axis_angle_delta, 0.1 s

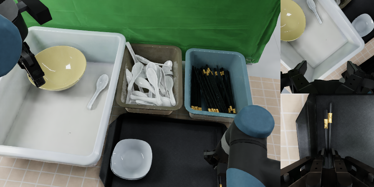R 296 -208 35, 1 0 -100, -3 100 0, 12. L 334 303 351, 0 -2 -100, -64 -77 1, 85. Camera 4 -2 792, 57 8 -82, 14 -99 0

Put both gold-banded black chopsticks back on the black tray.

right position: -0.2 0.0 -0.7; rotation: 0.03 0.99 0.12 0.4; gripper: 0.3
left position: 0.0 0.0 0.0
